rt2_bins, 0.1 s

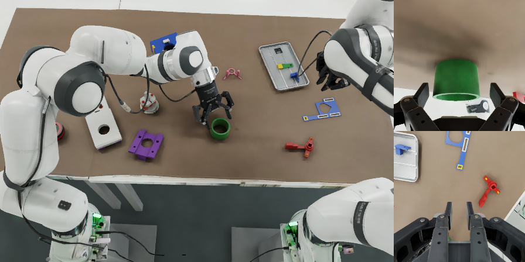R 385 -385 246, 1 0 -100, -91 -41 0, 24. L 341 -79 35, -61 -38 -69, 52 -85 1, 88. Camera -181 9 1031, 44 0 -90, 3 -100 2

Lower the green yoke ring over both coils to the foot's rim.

0 128 128 128 128 128 128 185 127 127 127 128 128 128 0
